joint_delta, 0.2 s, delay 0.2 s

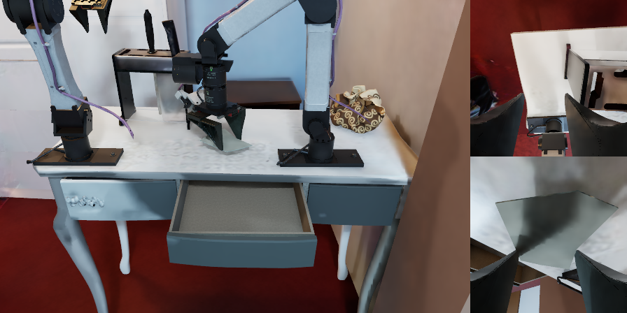R joints 79 94 59 -56 0 28, 29 -74 42, -1 -2 -100, 77 -63 1, 69. L joints -1 80 98 -80 1 4, 271 305 277, 47 -3 -88, -9 -100 -2, 50. Camera -810 -101 489, 86 1 -51, 1 -100 0

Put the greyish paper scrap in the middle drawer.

R501500508494502497489 L516494507494507485501
